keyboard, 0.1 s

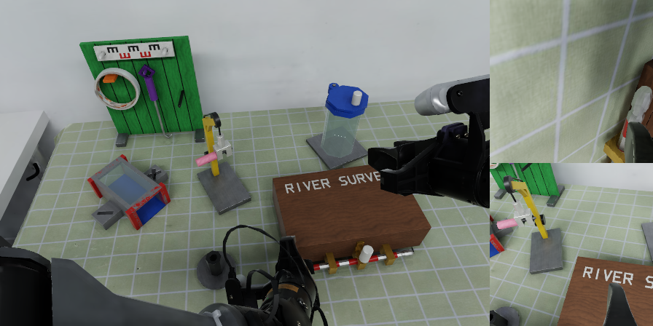R 161 323 293, -44 53 73, 90 19 40, 37. L 64 542 239, 25 72 65, -12 -64 76, 20. Camera 588, -4 75 66, 100 5 0

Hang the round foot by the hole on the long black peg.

R> a1 r8 w1 i1 j1 L> a3 r2 k1 e1 l1 z28
